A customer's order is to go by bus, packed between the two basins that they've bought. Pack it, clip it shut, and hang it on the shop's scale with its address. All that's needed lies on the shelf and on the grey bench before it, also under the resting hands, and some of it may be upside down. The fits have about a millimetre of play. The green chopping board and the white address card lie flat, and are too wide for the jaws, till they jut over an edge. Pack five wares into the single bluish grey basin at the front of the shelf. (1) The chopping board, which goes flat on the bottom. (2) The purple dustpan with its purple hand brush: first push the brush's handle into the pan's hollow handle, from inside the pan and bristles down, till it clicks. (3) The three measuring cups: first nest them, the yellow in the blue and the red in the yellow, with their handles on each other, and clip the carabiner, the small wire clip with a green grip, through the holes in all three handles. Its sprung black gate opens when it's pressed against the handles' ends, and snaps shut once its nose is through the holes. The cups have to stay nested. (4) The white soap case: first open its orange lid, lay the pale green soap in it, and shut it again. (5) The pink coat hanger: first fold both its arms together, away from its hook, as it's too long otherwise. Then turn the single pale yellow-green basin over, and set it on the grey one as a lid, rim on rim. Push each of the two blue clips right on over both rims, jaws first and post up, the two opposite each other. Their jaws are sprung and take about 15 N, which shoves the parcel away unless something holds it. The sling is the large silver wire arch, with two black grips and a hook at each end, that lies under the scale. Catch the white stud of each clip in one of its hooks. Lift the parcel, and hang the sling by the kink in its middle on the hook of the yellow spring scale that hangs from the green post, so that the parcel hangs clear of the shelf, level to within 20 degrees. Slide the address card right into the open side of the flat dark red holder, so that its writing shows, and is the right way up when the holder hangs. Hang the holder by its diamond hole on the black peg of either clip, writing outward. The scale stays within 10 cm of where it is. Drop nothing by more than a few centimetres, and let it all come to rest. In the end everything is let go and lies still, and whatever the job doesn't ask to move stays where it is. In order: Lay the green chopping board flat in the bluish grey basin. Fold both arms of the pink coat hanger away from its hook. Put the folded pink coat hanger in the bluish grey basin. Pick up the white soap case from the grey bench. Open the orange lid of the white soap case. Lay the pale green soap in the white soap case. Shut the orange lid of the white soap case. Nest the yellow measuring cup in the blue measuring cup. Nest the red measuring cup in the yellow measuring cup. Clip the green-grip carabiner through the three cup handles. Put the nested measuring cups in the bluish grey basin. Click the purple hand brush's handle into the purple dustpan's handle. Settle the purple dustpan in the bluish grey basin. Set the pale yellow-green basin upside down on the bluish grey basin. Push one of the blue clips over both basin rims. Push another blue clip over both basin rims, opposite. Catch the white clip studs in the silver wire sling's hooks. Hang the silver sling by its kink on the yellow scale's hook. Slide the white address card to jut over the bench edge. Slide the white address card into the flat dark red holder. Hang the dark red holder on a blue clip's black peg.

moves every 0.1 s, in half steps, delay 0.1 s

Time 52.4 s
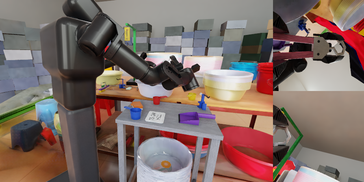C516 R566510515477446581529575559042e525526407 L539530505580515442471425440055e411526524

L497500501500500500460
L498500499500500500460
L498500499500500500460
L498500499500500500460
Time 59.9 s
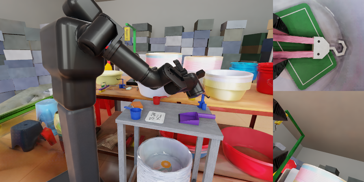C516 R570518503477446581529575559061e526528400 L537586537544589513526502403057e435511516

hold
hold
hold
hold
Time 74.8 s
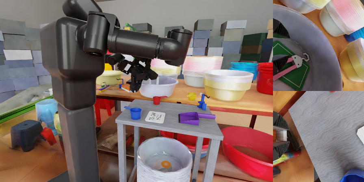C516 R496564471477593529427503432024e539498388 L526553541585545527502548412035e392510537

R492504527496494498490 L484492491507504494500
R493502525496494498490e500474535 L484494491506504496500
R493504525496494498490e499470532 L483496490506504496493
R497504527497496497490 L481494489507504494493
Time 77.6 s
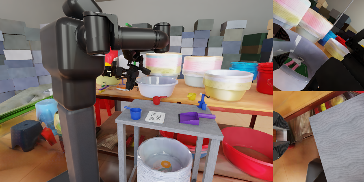C516 R487568496479597515443500418024e530487421 L495544525596515522502580440022e358506534

L474508480507504499500
L476508481507504499500
L476508481507504499500
L476506481507502499500
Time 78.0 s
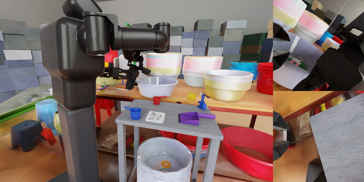C516 R487568496479597515443500418024e530487421 L491544522597512520501583445022e354505533

L474508480507502499500
L476508481509504500500
L476510481509504500500
L477506479507504499500
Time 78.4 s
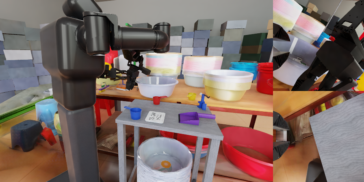C516 R487568496479597515443500418024e530487421 L486545518598509519502587451022e351505531

L476508476506504501500
L477508479507504499500
L476508481507502499500
L476508481509502500500
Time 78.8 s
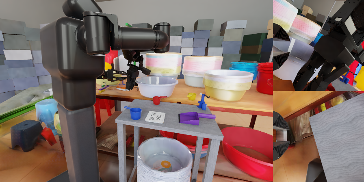C516 R487568496479597515443500418024e530487421 L481545514598506517502590456022e348504529

L477508479509504500500
L478508481506504501500
L478508480506502501500
L479508478509504500500
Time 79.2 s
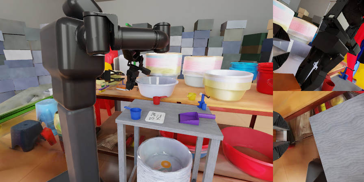C516 R487568496479597515443500418024e530487421 L477546510599504515502593463022e345504528

L478512480509504500500
L478512481509504500500
L477512479508504501500
L477512479508504501500
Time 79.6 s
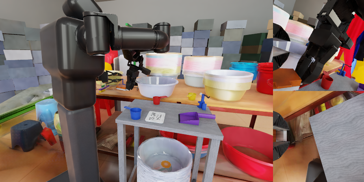C516 R487568496479597515443500418024e530487421 L473547506599502512502595470022e342503526

L477510479509504500500
L484508486
L486514487504502500500
L483516484509502500500
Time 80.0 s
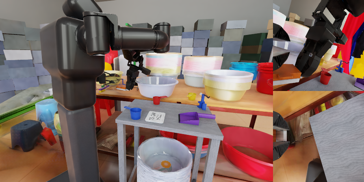C516 R487568496479597515443500418024e530487421 L469548503600500509502597475022e341503525

L479524484510502502500
L479522482508504501500
L480522485508504501500
L481522487510504502500
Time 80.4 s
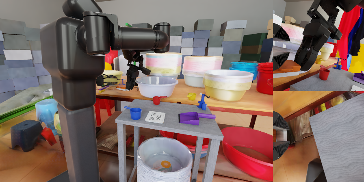C516 R487568496479597515443500418024e530487421 L466551499600499507502598482022e340504525

L483520488508504501500
L486516492506502501500
L489518495506502501500
L493520497
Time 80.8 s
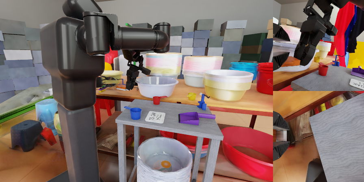C516 R487568496479597515443500418024e530487421 L463554497600499504502599488022e339504524

L493520495505502502500
L494518493506502501500
L493518495504502502500
L495516496504502502500
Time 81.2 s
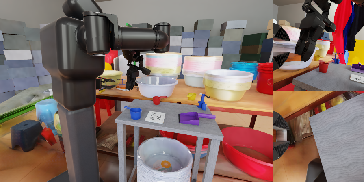C516 R487568496479597515443500418024e530487421 L462557497600499503501600492022e340505524

L495516496504502502500
L495514496504502502500
L495512498
L496512498504502502500
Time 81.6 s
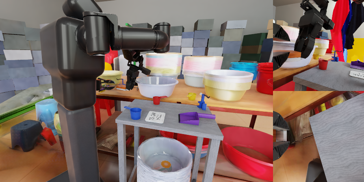C516 R487568496479597515443500418024e530487421 L461559496600499502501600494022e340505524

L497512497
L497512497502502501500
L496510494503502499500
L496510494
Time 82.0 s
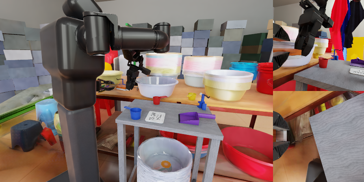C516 R487568496479597515443500418024e530487421 L460560496600499501501600497022e340506524

L497512497502500501500
L497510497504500502500
L497510497
L495512496502502501500
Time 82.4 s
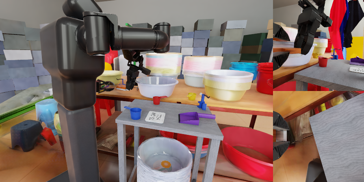C516 R487568496479597515443500418024e530487421 L460562495600499501501600498022e341507524

L495512496
L497508497
L499504497
hold
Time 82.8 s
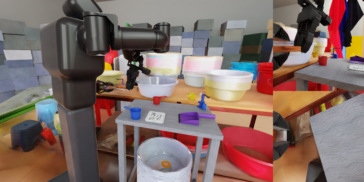C516 R487568496479597515443500418024e530487421 L459563495600500500500600499022e342507525

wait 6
L513500499
L524500500
L530498502
L531498503
L523498503
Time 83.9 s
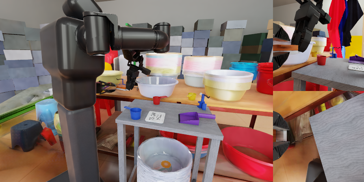C516 R487568496479597515443500418024e530487421 L464564494600500499500600499022e344510526

L520496504500500500494
L522498505500498500494
L526496505501500498491
L527498503502500501494
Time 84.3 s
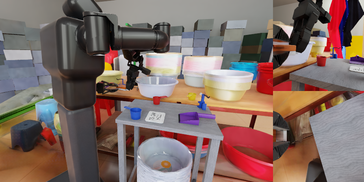C516 R487568496479597515443500418024e530487421 L469564494600500500500600498016e347512527

L515496505502500501484
L505496502501500498486
L503496503500500500493
hold
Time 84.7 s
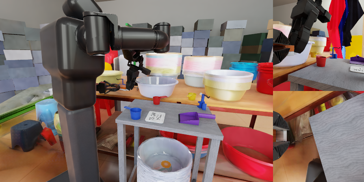C516 R487568496479597515443500418024e530487421 L471563495600500499500600499005e349513527

hold
hold
L502490505488498508496
L504480506475498517496
